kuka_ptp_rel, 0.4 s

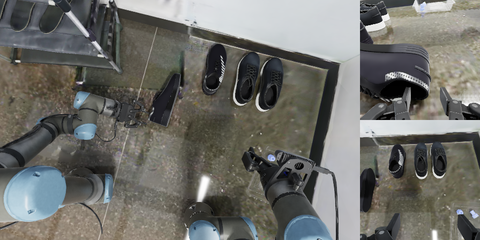R joints -74 -54 -110 -79 84 16, 368 -370 435, 48 0 -88, -2 -100 -1, 87. L joints -71 -101 -141 -49 39 122, 396 79 57, 3 -82 -57, -100 2 -9, 50. Camera 336 -112 1079, 9 3 -100, 27 -96 0

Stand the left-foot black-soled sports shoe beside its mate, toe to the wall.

R: GRIP(87.6)
L: PTP_REL {A1 -1.39, A2 -1.71, A3 -0.36, A4 3.71, A5 -0.46, A6 -2.10}
L: GRIP(49.6)
